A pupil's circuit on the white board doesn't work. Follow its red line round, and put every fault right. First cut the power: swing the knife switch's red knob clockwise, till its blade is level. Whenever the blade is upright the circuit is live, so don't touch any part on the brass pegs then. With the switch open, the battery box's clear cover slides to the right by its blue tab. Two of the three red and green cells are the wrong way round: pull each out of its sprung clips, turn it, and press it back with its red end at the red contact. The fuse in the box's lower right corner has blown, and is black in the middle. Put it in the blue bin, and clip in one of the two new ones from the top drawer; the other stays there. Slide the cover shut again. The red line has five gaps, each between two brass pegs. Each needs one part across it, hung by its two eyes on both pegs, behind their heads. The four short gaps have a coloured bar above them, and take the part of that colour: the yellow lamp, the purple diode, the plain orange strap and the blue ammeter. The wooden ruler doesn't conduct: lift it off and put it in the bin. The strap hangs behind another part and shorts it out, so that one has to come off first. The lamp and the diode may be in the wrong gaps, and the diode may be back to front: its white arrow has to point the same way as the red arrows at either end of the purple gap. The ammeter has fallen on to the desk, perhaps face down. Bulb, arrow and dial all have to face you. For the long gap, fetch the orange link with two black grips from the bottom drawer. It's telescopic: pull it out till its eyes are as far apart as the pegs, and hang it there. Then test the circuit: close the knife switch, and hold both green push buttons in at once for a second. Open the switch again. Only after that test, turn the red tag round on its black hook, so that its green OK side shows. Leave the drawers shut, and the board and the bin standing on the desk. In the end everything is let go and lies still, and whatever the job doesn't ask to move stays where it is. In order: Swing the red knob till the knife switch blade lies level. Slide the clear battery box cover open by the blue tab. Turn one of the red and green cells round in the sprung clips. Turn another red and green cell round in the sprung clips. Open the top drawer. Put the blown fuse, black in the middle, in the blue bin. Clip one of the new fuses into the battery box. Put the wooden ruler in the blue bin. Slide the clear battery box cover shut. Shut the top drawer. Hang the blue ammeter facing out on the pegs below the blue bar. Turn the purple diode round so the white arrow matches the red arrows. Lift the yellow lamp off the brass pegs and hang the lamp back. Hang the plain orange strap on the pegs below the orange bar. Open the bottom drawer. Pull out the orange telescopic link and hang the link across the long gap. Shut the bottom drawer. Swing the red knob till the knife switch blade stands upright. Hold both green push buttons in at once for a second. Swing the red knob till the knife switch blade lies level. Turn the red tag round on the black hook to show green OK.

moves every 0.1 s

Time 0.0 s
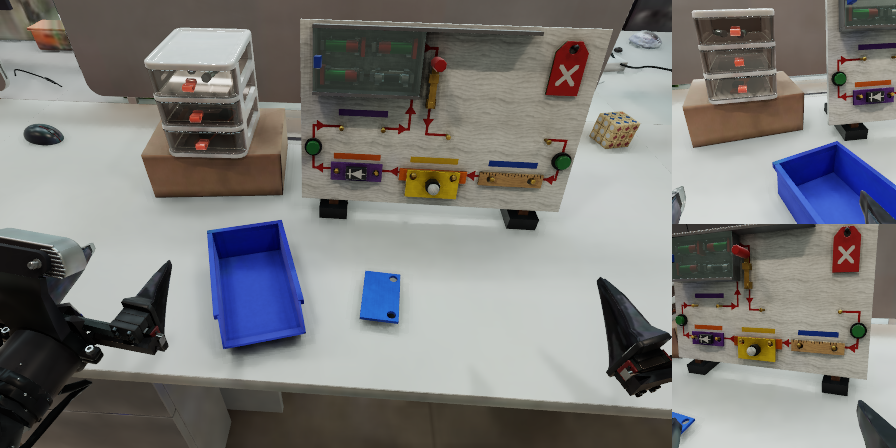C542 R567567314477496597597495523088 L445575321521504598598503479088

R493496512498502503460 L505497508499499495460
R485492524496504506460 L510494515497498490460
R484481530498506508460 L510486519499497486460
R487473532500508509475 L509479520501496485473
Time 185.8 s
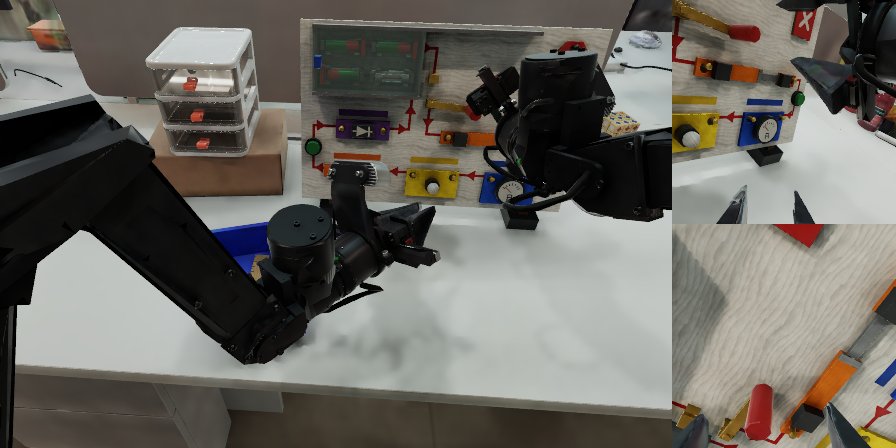C542 R554560380511527596562574472059 L525579346574497567561461431024

R516488505500491478500
R516486505500491478500
R516485505500491478500
R515484505500491478500
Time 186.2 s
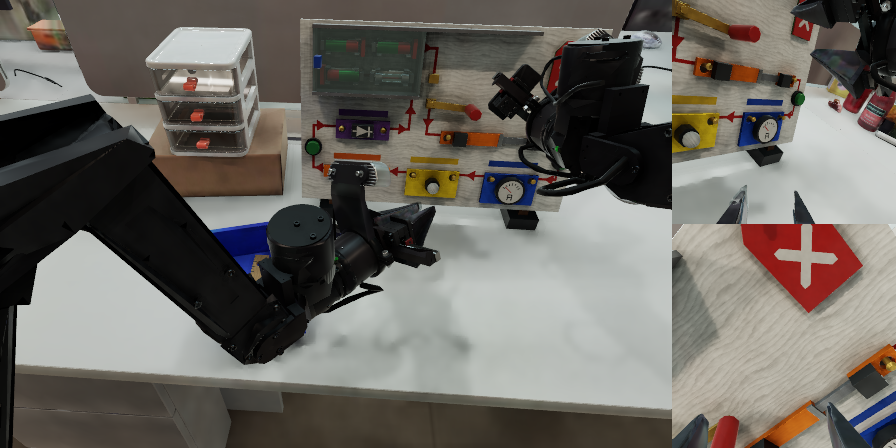C542 R562557381512528595581553474059 L525579346574497567561461431024

R515482505501491478500
R515482505501490478500
R516482506501490478500
R516482506501491478500
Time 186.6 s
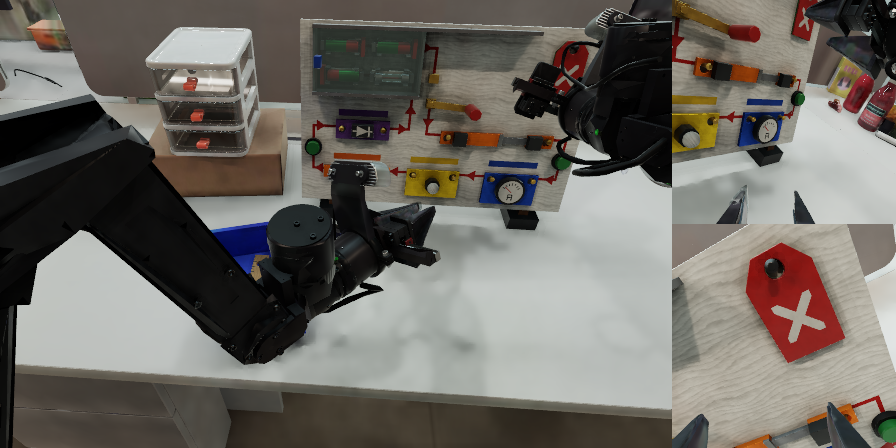C542 R570554383511528595594528481059 L525579346574497567561461431024

R514482506501491479500
R512483506501491481500
R507485505502493486500
R502489508502494491500
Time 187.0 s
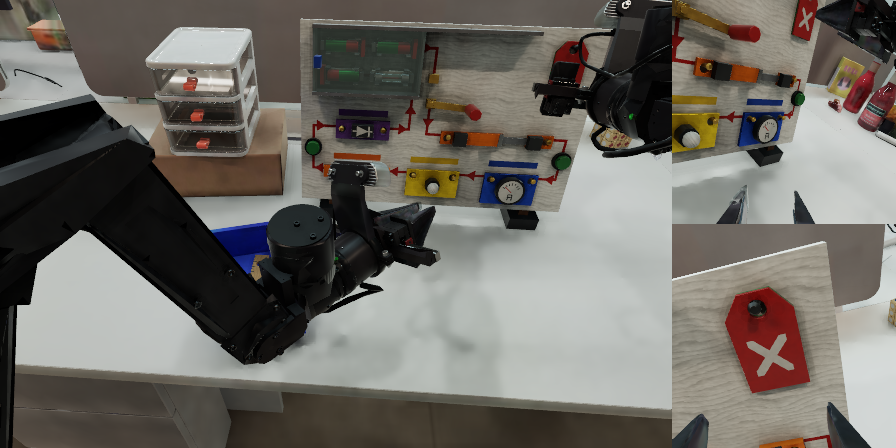C542 R576552384512528595599508485059 L525579346574497567561461431024

R499491510502495495500
R497493511502495496500
R497495510502496497500
R498494510502497498500
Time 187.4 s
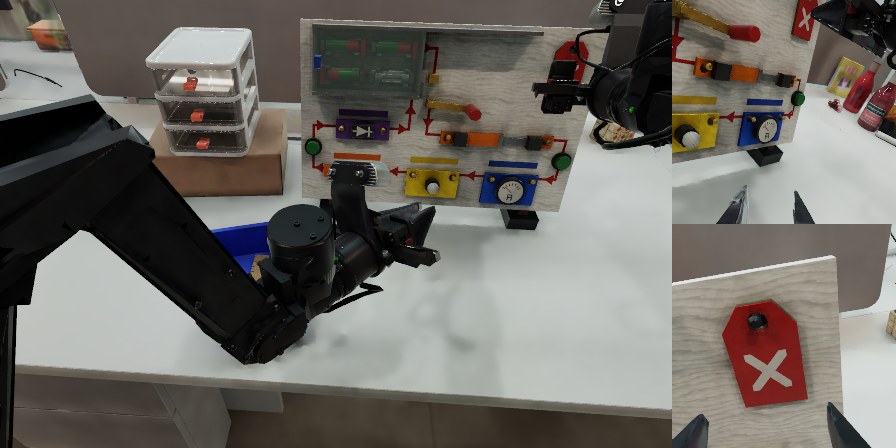C542 R577552387511528595599502488059 L525579346574497567561461431024

R498493510502496498500
R498493510502496498500
R497494507502497498500
R495494505502497499500
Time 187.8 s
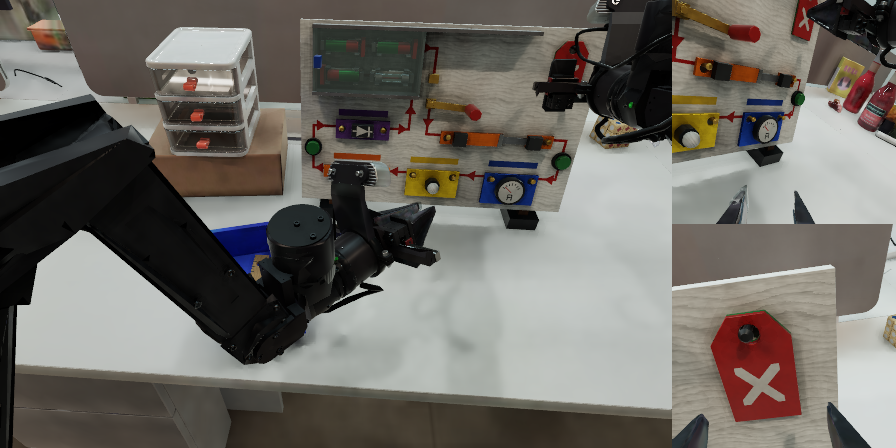C542 R578552390511528595599499489059 L525579346574497567561461431024

R496493503503497500500
R496492503503497500500
R495492502503497501500
R494493502503497501500
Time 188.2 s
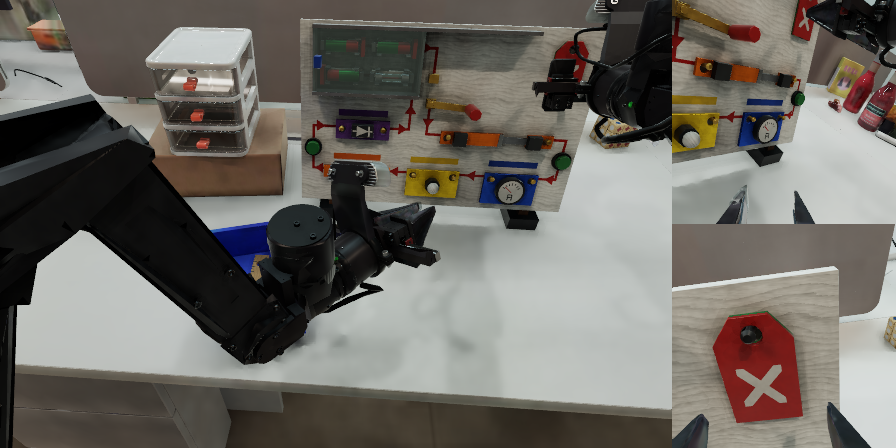C542 R577552390510528595599499490059 L525579346574497567561461431024

R496493502503498501500
R498495502
R499497501
hold
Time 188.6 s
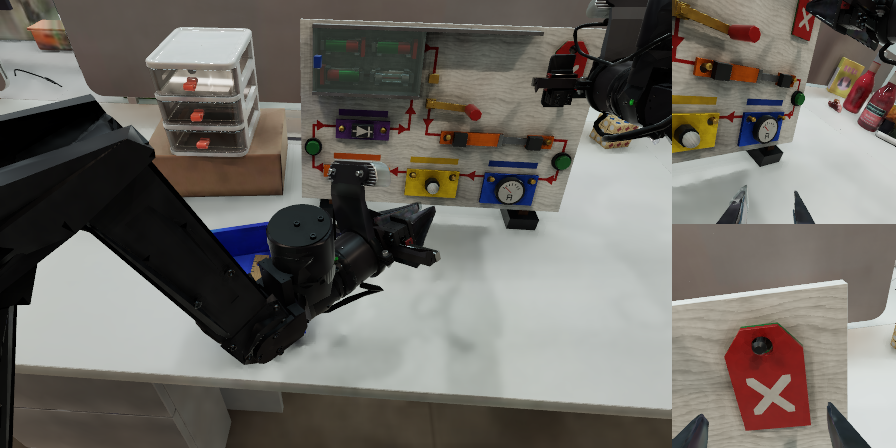C542 R577550390509526596600500491059 L525579346574497567561461431024

hold
hold
R500501505
R500502509
R500502506
